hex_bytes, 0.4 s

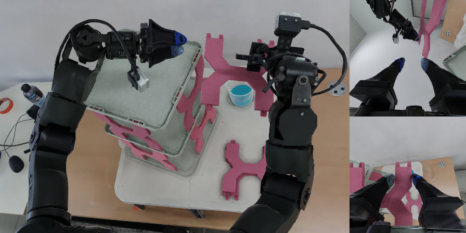R 76 596 473, -12 59 80, 95 30 -9, 41. L -103 499 448, 94 32 8, -33 90 27, 40. Camera 993, -20 86 48, 97 23 0

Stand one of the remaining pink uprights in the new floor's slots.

A1272375386C84A88FFFF800800800800800800911
